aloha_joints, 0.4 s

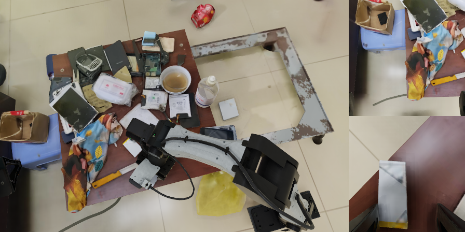R joints 49 127 91 -51 -26 -84, 222 59 20, -31 32 -89, 72 69 0, 54. L joints 12 77 97 -84 6 11, 272 349 315, 45 -2 -89, -1 -100 1, 98. Camera 146 12 768, 31 -9 -95, -25 -97 1
[0.207, 1.342, 1.698, -1.473, 0.110, 0.192, 1.00, 0.858, 2.225, 1.589, -0.887, -0.461, -1.469, 0.55]

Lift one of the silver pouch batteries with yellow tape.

[0.207, 1.342, 1.698, -1.473, 0.110, 0.192, 1.00, 0.861, 2.177, 1.546, -0.886, -0.438, -1.465, 0.54]
